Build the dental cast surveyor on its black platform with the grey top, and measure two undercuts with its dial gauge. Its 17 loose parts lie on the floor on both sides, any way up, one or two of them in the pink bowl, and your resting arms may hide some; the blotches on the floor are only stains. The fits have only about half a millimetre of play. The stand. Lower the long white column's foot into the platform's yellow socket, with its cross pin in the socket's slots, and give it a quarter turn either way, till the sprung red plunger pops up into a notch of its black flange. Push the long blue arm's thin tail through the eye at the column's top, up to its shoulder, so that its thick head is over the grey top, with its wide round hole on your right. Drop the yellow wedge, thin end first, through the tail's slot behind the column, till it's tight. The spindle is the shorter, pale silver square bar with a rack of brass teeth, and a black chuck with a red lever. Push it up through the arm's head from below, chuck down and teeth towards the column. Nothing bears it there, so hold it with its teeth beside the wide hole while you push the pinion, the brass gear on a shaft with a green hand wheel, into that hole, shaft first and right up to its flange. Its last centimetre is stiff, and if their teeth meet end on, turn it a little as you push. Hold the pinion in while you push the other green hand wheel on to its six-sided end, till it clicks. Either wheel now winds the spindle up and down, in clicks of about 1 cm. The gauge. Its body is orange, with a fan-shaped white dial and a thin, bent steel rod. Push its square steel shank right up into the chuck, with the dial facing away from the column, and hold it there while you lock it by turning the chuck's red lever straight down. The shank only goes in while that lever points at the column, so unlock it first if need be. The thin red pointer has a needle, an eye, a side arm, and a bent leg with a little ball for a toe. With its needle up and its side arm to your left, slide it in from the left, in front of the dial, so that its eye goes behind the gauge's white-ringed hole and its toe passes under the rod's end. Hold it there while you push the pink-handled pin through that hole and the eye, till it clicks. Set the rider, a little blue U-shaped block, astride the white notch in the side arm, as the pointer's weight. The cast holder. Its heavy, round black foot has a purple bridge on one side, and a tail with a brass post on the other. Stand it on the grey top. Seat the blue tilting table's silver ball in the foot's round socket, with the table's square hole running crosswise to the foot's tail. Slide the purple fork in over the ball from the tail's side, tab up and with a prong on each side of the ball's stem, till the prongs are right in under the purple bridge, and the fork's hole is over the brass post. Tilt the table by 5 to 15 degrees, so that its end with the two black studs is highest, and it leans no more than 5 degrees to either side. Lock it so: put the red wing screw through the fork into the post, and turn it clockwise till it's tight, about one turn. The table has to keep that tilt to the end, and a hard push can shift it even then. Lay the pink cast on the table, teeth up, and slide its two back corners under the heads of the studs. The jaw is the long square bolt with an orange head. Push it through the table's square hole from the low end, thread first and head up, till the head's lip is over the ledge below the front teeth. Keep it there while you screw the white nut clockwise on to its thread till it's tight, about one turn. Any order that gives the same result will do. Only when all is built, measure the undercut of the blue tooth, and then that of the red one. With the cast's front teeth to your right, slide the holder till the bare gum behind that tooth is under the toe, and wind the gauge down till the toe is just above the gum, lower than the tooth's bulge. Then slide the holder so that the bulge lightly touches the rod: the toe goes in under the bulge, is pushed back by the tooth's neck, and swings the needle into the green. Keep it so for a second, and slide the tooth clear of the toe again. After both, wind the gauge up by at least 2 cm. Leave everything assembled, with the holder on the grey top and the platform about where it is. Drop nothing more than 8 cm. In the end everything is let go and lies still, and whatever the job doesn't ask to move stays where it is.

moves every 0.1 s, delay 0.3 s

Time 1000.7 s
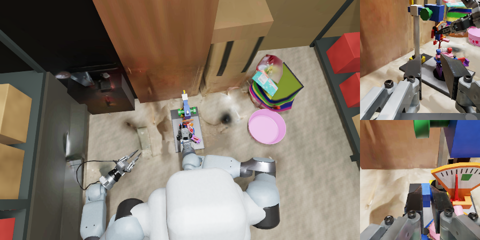C570 R495816359482546587598499520010e595759279 L438797311566512574575500434022e409740186

R502500502
R502500501
R502500501
R502500502
R502500502
R502500501
R502500501
R502500501
R502500501
R502500501
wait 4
